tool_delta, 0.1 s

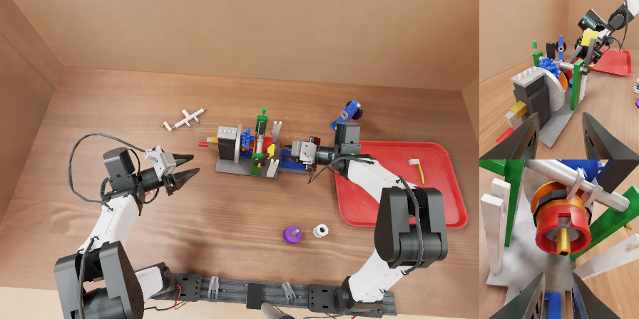R 163 770 363, -83 45 34, 13 -43 89, 25. L -117 687 283, 89 13 43, 44 -2 -90, 41. Camera 868, 1 92 40, 100 -2 0

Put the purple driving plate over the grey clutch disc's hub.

R506488481497490517501 L500500500500500500501
